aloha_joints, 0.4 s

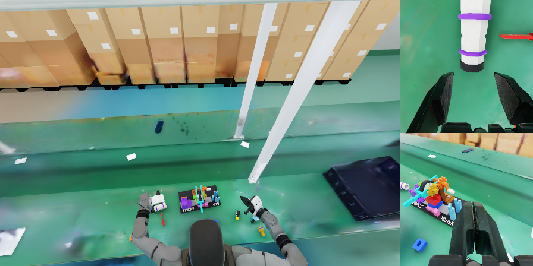R joints 55 -87 -31 -22 80 -19 26, 259 -216 229, 79 56 -25, 58 -81 -1, 0. L joints -63 67 -65 34 -5 16 -70, 299 306 61, 3 -1 -100, -95 -30 -3, 49. Camera -47 25 1129, 66 -4 -75, -7 -100 -1
[-1.096, 1.171, -1.142, 0.600, -0.091, 0.278, -1.216, 0.60, 0.957, -1.521, -0.534, -0.379, 1.392, -0.337, 0.455, 0.00]

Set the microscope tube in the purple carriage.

[-1.091, 1.074, -1.161, 0.784, -0.071, 0.174, -1.200, 0.61, 0.957, -1.521, -0.534, -0.379, 1.392, -0.337, 0.455, 0.00]
